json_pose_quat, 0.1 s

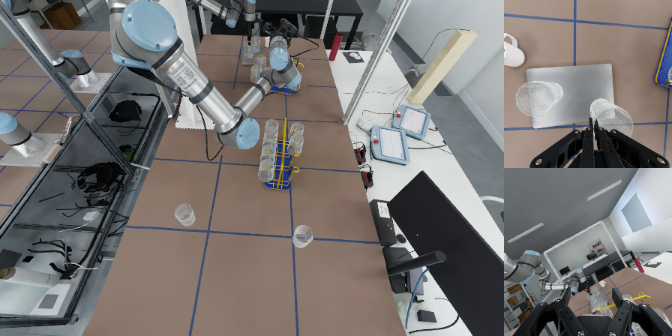R 479 64 526, 1 100 0, 87 -1 -50, 88. L 303 742 137, -2 -7 -100, -1 -100 7, 6. Camera 403 -1122 1004, -2 57 -82, 100 5 1
{"right": {"position": [0.479, 0.064, 0.526], "rotation": [0.608, -0.616, -0.351, -0.358], "gripper": 0.088}, "left": {"position": [0.303, 0.742, 0.137], "rotation": [0.036, 0.999, -0.004, -0.011], "gripper": 0.006}}

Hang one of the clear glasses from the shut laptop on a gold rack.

{"right": {"position": [0.479, 0.063, 0.525]}, "left": {"position": [0.302, 0.692, 0.142], "rotation": [0.080, 0.994, 0.005, -0.070], "gripper": 0.000}}
